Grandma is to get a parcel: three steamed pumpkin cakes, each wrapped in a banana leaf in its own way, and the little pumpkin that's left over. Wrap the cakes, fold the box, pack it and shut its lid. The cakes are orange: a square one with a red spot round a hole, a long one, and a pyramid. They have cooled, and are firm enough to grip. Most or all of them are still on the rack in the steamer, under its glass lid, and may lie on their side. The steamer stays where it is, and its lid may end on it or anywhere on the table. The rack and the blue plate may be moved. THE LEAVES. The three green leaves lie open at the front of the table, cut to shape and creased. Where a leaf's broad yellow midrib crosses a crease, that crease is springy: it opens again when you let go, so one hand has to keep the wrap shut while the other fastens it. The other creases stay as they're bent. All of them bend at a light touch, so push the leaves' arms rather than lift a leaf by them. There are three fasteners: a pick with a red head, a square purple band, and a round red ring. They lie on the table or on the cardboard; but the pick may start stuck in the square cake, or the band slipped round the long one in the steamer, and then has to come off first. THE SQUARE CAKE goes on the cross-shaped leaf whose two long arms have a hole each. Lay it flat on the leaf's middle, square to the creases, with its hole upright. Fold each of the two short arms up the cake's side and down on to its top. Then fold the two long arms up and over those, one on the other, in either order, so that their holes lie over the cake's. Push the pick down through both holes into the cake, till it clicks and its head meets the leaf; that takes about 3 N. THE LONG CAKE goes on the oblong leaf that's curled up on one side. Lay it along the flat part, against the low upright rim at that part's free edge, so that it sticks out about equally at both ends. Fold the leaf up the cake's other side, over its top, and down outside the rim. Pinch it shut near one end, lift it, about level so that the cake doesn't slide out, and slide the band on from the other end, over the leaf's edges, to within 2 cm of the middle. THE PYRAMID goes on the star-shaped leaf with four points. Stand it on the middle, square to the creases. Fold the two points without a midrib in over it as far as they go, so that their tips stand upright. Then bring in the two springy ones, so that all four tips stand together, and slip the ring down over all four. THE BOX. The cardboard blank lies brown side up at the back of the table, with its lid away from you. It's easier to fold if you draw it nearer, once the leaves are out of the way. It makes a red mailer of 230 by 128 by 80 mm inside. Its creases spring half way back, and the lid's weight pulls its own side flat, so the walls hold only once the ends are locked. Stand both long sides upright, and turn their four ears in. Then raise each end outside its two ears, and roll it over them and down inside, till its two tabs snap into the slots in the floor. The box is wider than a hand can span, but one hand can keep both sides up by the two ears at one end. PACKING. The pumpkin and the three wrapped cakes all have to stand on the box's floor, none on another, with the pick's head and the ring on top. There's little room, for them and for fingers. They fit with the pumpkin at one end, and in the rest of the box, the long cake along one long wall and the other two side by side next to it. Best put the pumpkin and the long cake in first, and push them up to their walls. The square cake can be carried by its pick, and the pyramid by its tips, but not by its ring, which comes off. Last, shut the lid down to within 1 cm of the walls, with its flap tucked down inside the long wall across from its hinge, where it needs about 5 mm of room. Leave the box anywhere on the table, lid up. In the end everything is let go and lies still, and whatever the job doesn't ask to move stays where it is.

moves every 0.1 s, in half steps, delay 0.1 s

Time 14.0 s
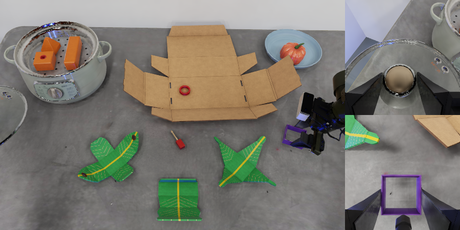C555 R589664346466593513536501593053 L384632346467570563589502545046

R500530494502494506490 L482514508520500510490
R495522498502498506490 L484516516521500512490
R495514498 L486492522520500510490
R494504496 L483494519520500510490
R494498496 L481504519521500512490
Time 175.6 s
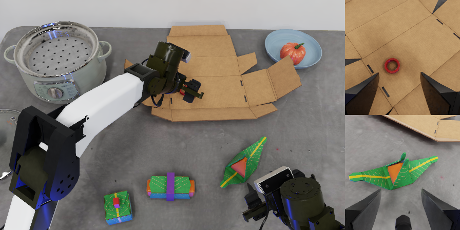C555 R557655313481565574589480541056 L513652384537574557584500445056

R503500503 L497516510496502501500
R503500503 L498514507
R503498503 L496514508
R506498504 L496514508
R505500502 L499514503
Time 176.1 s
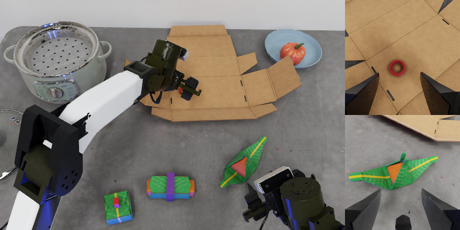C555 R557655313481565574589480541056 L512654387536574557584500446056

R503498503 L501510497
R503498503 L505508496
R503498503 L505508496
R503498503 L505508496
R504498505 L504508494
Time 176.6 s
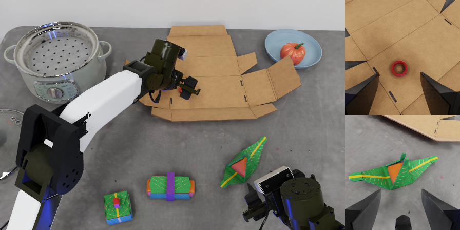C555 R557655313481565574589480541056 L512654388536574557584500446056

R506498504 L504508494
R506498504 L504508494
R504498505 L504508494
R503498503 L504508494
R503498503 L503508497
R503498503 L503506497
R504498505
R506498504
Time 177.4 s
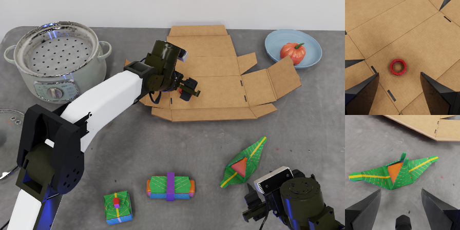C555 R557655313481565573589480541056 L512655387536575556584500445056

R506498504
R503498503
R503498503
R503498503
R503498503
R503498503
R505498502
R506498504
R506498504
R503498503
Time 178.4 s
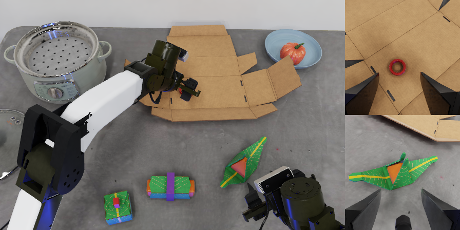C555 R557655313481565574589480541056 L512655387537575555583500445056

R503500503
R503500503
R503498503
R505498502
R493524498501512497500 L506524517498498501500
R482550491501522496500 L514548533
R487546494502524495500 L512556528
R492536507511522494500 L505552521
R488540515513516489500 L506540523
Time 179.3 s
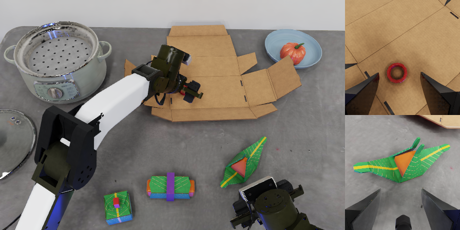C555 R553664311491567574591475534056 L515664392536576554583500445056

R484524527513516493506 L505536521
R479500537513520500506 L503538514
R486490528508514504500 L500520511
R498492513505510502500 L499504509
R507490508498508513500 L497502503502498499460
